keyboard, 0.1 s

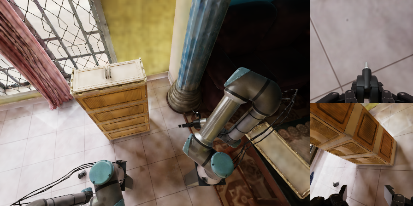R 214 1143 502, -81 58 14, 58 71 41, 68. L -526 1539 -148, 1 100 0, 99 -1 -16, 37. Camera 1628, 0 84 54, 100 0 0

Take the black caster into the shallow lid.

R> x1 L> x36
